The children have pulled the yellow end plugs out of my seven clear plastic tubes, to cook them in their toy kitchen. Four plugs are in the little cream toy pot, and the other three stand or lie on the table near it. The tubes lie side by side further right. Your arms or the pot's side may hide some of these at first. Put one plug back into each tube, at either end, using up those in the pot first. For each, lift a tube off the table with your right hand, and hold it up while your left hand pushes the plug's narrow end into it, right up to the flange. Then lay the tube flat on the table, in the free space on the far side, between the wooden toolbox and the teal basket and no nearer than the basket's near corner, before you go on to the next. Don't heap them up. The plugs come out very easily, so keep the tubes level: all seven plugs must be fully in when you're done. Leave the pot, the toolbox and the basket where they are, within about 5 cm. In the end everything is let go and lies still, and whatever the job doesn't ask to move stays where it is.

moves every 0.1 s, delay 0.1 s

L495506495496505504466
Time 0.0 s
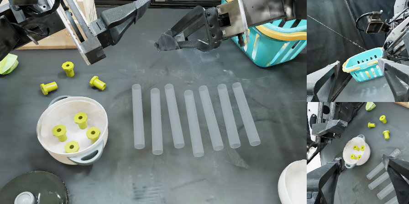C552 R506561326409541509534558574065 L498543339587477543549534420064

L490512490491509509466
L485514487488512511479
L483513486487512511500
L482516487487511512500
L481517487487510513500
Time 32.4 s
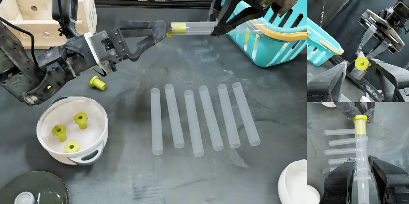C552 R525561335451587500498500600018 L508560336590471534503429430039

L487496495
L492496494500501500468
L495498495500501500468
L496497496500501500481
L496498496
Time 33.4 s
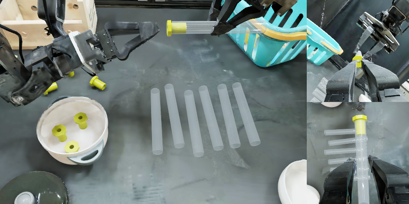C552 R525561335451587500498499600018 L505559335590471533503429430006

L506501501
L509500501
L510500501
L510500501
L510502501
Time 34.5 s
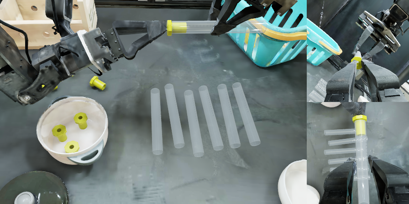C552 R525560335451587500498499600018 L508558335590471533503428431006

L503503501
L502501501
hold
hold
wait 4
L500500499500500500540
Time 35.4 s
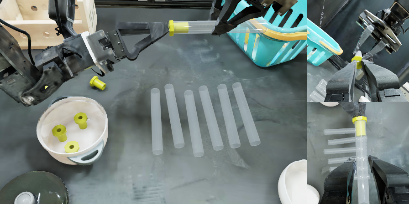C552 R525561335451587500498499600018 L509559335590471534503429430006

R498499499 L500499499500500499540
L501497497500501499528
L501496493500502499508
L501495493
L501496494
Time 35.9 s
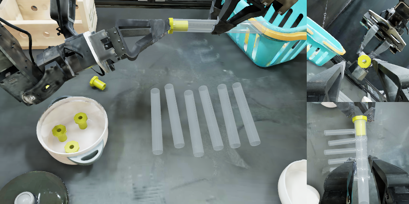C552 R524560335450587500499499600018 L509560335590472533504429430045

L499497501
L484499502500500502485
L469500500500501505485
L463504499499501507491
R498507513501501499490 L469508498499502510500
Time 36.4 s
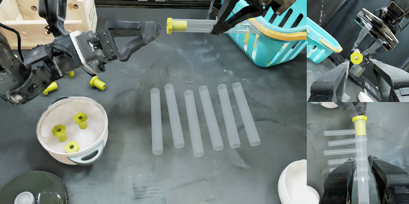C552 R525560335450587500499499600018 L503558334591474532504429430031

R494513527501502499490 L477511496499503512500
R492516538502503500490 L480513495500504514500
R494511530501503500490 L485511497500503511500
R494511528502503500490 L485512497501503512500
R492512531502503501490 L484514498501503513500
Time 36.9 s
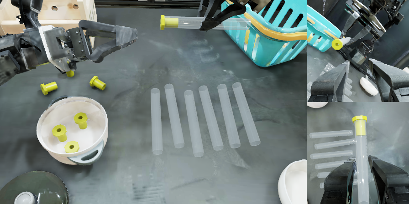C552 R522566345452588503501498600018 L496560330596488526510430429031

R491516539503503501490 L482515498501503515500
R495511530502503501490 L486513500501502511500
R494511529502502500490 L486513499502502512500
R493512532502502500490 L484515498502503513500
R492515539502503501490 L481516497502504515500
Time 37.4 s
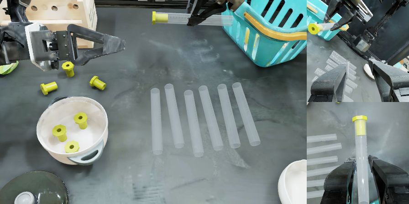C552 R518572358452588507504495600018 L491563327598503519516434427031

R495509530502503501490 L485514499502502511500
R495510529502503501490 L485514500502502511500
R493512531502502501490 L483516498503503513500
R492514539503503501490 L481517496504505515500
R495509530502503500490 L485515499502503511500
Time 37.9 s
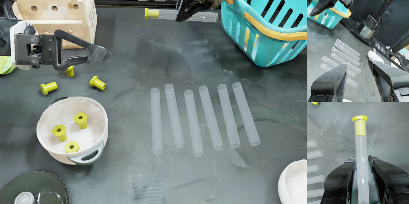C552 R515579372452587510508492599018 L486565325598518513521440423031

R495509529502502500490 L485516499503503511500
R493511532503502501490 L483517497504503512500
R493513540503503501490 L481517496505505514500
R496508530502503501490 L485515498503503511500
R496508530502503501490 L485517498503503511500
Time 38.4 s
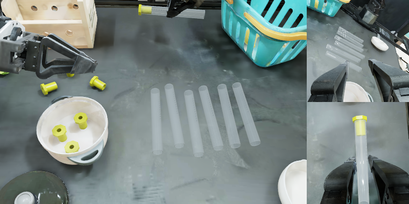C552 R512585385453587514511490599018 L481568322595530507523448418031

R494509533503502501490 L484517497504504512500
R492512539503503501490 L481518496505505514500
R496506528502502501490 L486515498504503511500
R497507529502502500490 L485516498504504511500
R494509532503502500490 L484516495505506513500
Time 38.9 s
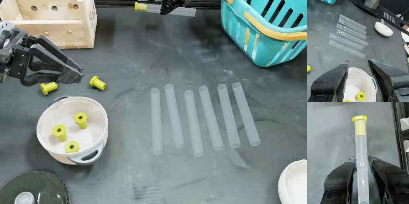C552 R508591396453587517514488598018 L475571320591542503523457413031

R495510532503502500490 L484516495505505513500
R495513531502502500490 L482517495506506515500
R494517529 L481516492508508516500
R494518520501501499490 L482514490509510517500
R495516512 L482514490509511518500
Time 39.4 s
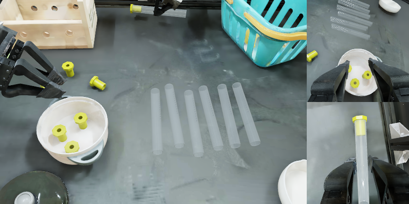C552 R505601407456588519515487598018 L467577317580560499519472406031

R495508507 L483514490509511518500
R494502504501499501490 L485514491509510518500
R496499502 L486514491509510518500
L487514493509510517500
L491512496505506513500
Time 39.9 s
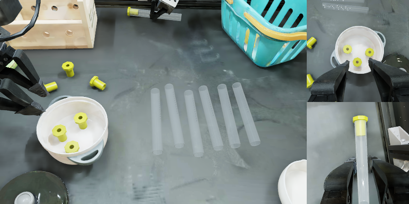C552 R503604410455587520516486598018 L460581313562578497507490401031

R502499499 L497513497503503510500
R502499499 L500513499502501509500
R502499499 L501514498502501508500
R501499498 L501513499501501508500
R501499498 L500513498501501507500
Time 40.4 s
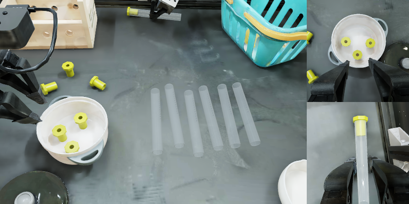C552 R503604410455587520515486598018 L459585312553585498503496400031

R501499499 L500513499501500508500
R501499500 L500512499501500507500
R501499499 L501508499501500504500
L500506500
L501505500
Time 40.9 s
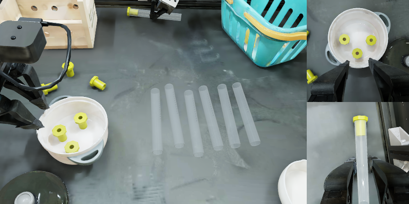C552 R503604410455587520515486598018 L459588312548587499501498400031

L500505499
L501504499
L501504500
L501502500
hold
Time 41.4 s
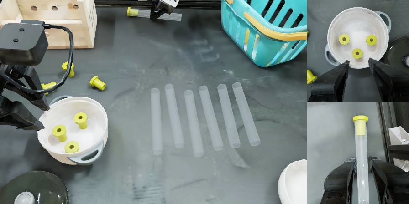C552 R503604409455587520515486598018 L459588311548588499502498400031

hold
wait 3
R500500500500500500514 L502501500501501508500
R500500500500500500506 L504501500503502515500
L506501501504503520500
L506500501504503521500
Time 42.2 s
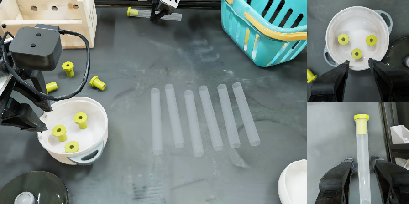C552 R503604409456588519515486598025 L461589311534594501501501400031

R498495501 L506500501503503522500
R497493501 L506499501502503521500
R496488502502500502500 L506498501501503521500
R495483503502500503500 L505498502501503522500
R497469499503502504500 L505498503500502520500
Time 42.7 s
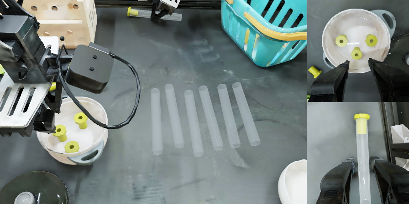C552 R503603409456587519515486598024 L463589311502600504495504400031

R499459494502504505500 L504498502500502517500
R500454489502504505500 L504497503499502514500
R506463481498510504500 L504497502499502516500
R512473475494516502500 L505497502498502519500
R515479471493518501500 L502497502498501513500
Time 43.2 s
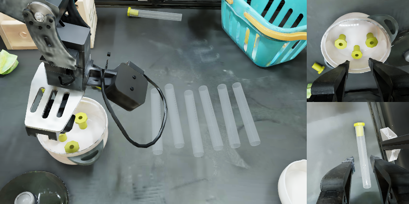C552 R506589404454586524529489595024 L466589311476597504491501400031

R516480470493518501500 L500496503499501506500
R517482470493519501500 L500496503
R518482470493520501500 L500496502
R518483470494519502500 L499496502
R518483470495519502500 L499496502
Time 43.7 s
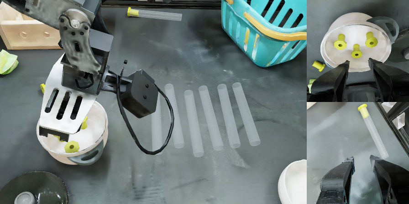C552 R513581390460588527558501582024 L466589311471596503490500401031

R518484469496519503500 L500497502
R519485468496519503500 L500497501
R519488468496519503500 L500497501
R520491467496519503500 L500497500
R521495466497519503500 L500497500
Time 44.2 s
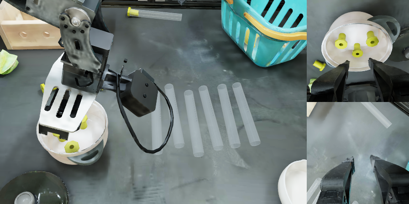C552 R522574377464588533581511558024 L466589311471596503490500401031

R522498465497519503500
R515501477499511501500
R515504478499510501500
R518507474498513502500
R516508476498512502500
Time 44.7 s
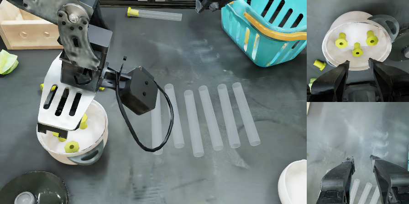C552 R530572364468587537592519535024 L466588311471596503490500401031

R516511473499510501500
R519515472499511501500
R519517468499511501500
R520519467500509501500
R520520468500508501500
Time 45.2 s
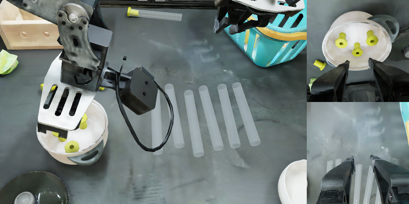C552 R537576351470586541595526516024 L466588311471596503490500401031

R521521469501507501500
R514516480501504499500
R515517480501503499500
R517519478502504500500
R517520474502502501500
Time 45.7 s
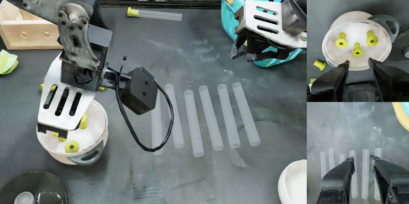C552 R544582339470585543595531505024 L466588311471596503490500401031

R514517478502500500500
R511519487503500497500
R508520492504500494500
R507521494504499493500
R506519495503499494500
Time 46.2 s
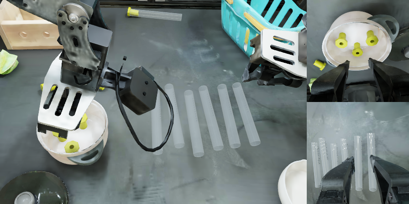C552 R548587332470584545595532504024 L466588311471596503490500401031

R505517496503499494500
R505516497503499495500
R505515497503499495500
R505514498502499495500
R505515498502499494500
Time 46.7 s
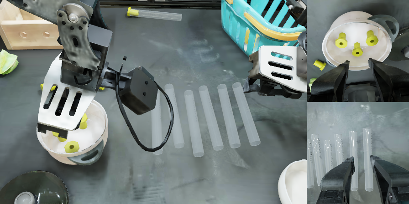C552 R549591329472584546595530504024 L466588311471596503490500401031

R504512499502500495500
R504510500502500496500
R503508501502499497500
R503507502502499497500
R503507501502499496500
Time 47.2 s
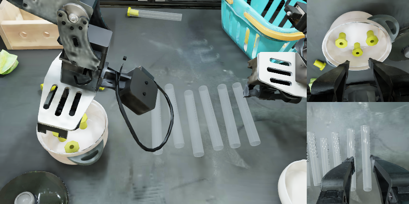C552 R549592329473585546596528504024 L466588311471596503490500401031

R503507501502499497500
R502505502502499497500
R501503501
R501502501
hold
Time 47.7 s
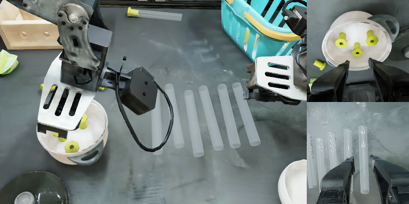C552 R550594329475585547597525505024 L466588311471596503490500401031

hold
hold
R500507501501501497500 L497508501500500503500
R499513502501502495500 L494515502500500506500
R497512502501501496500 L494517502500500506500
R496510501501501497500 L493517502500500507500
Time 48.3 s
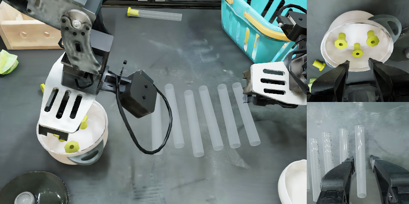C552 R551598330480585549598519505024 L465591311468595503490500400031

R496509501500501497500 L493516501500500506500
R495508500500501497500 L493515501500500506500
R496506500 L494512501500500505500
R496505501500501498500 L495511501500500504500
R496506501 L495511501500500504500
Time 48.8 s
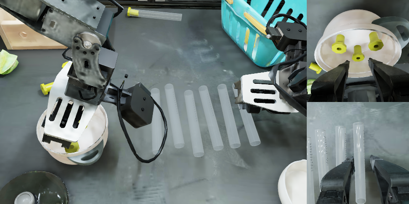C552 R550602329485586549599514505024 L463595312463593503490500400031

R496506501500502498500 L495511501500500504500
R497505501 L495510501500500504500
R497504502500501499500 L495510501500500504500
R497502502 L496508501500500503500
R497500501 L498506501
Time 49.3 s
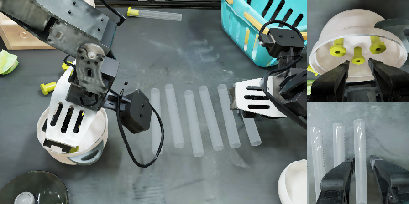C552 R550604329488586550599511506024 L462597312460591504490500400031

R497499501 L498505501
R497499501 L498505501
R497499501 L498505501
R497499501 L499504501
R498499501 L499503501
L499502501
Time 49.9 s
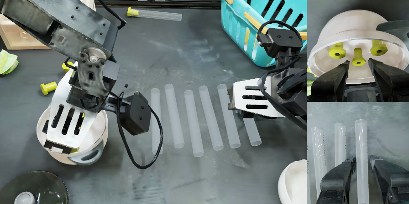C552 R549604330488586550599511505024 L461598312459591504490499400031

hold
hold
hold
R500499500500500500476 L500500500500500500469
R500499500500501500476 L500500500500500500469
R500499500500501500483 L500500500500500500479
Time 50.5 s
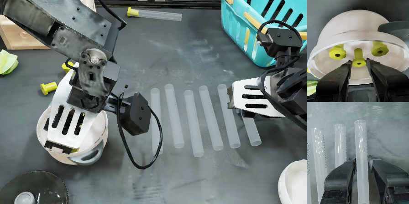C552 R549604330488586550599512504019 L461599312458591503490499400022

R500499500500500500483 L500500500500500500479
R500500500500500500483 L500500500500500500479
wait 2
R499480501499498507490 L507485499500500495490
R498460501497497515490 L513469498500500489490
R495456502498490513490 L516455499499500483490
R492463503500483508490 L515448498498499481490
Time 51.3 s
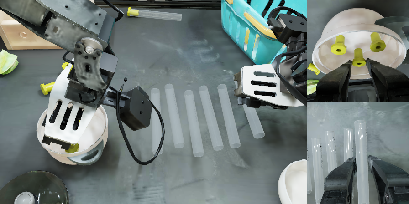C552 R547593330474585547597524509019 L463592312466594503490499400022

R491475503502479502490 L514457501493496482490
R490481503503479499490 L514468505488493483490
R490486503503479497490 L514478509486490485490
R489486503503479497490 L515482510485488485490
R486484502503479498490 L515485508485489485490
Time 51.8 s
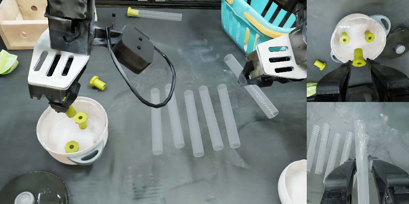C552 R544584332462583540589521541019 L469580314488598485499485401022

R484483501502479499490 L516485509485489485490
R484482501502479499490 L516485509486489484490
R483481502502479499490 L517484509487488484490
R483482502502480499490 L517484509488488483490
R483482501502480499490 L518484509488488483490
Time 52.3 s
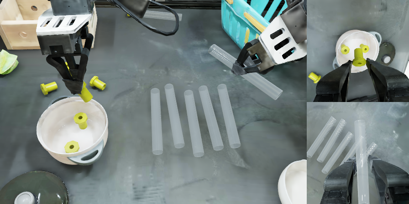C552 R538578333455584530570513570019 L475575318513593465510463407022

R484482501502480499490 L518484510489488482490
R483481501502480500490 L519483512489487482490
R483480502501480500490 L519482512490487482490
R483480502501480500490 L519482513491487482490
R483481502501480499490 L520481514493486481490
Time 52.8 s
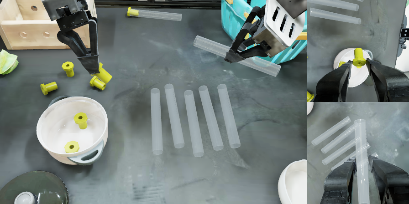C552 R533571334451585518542506591019 L482570323542579455515446417022

R483483501502480499490 L521480514493485481490
R483483501502481499490 L522480515494485482490
R483482501502481499490 L522480515495485482490
R484484501501482498490 L522480515496486484490
R486486502500485499490 L520482513497487486490
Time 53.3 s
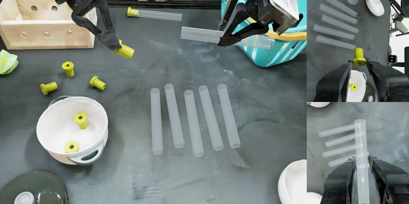C552 R528564335451587506511500599019 L491564330568562461516435426022

R488489501500488500490 L517484512498489489490
R490491500500492501490 L513487508499492491490
R493494500499496501490 L512490505500495494490
R494496499 L511491502500498496490
R495497500 L511493501500499497490
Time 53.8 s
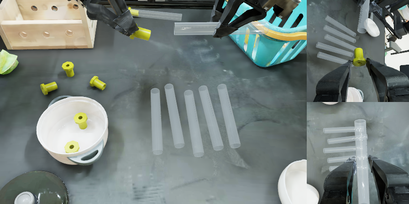C552 R526562335452588500498499600019 L496561334578554469519432429022

R495498500 L513493499500500497490
R495498500 L515492500501499497490
R496498500 L515491500501500496490
R496497500 L513492499501500497490
R497499500 L510493500
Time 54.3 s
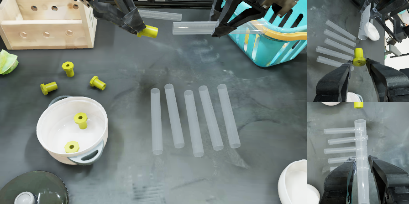C552 R525561335451587499498500600019 L499561334580552470519431430022

L508493498
L507493498
L507493497
L506493498
L504495498
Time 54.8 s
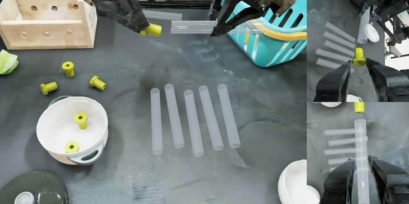C552 R525561335451587499499500600019 L500560334580552470518431430022

L503497499
L502499499
hold
hold
hold
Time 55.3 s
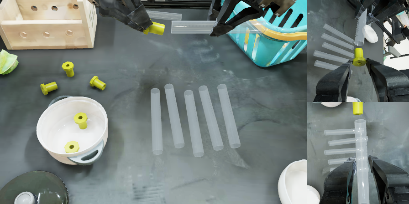C552 R525561335451587499499500600019 L501559334581551470517431430022

hold
L501500502
L503500504
L504500504
L505500503
L505500502
L505500502
L504500500500501499490
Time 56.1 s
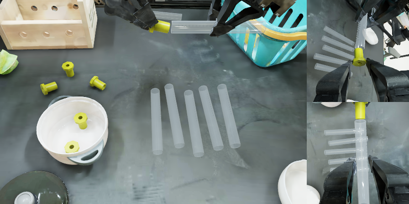C552 R525561335451587499498500600019 L503559335581551470517431430022

L503501500
hold
hold
hold
hold
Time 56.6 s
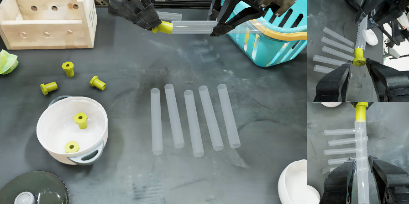C552 R525561335451587499498500600019 L504559335581550470517431430022

L500498499
L500496499
L499496499
L499495499501500499490
L500495500
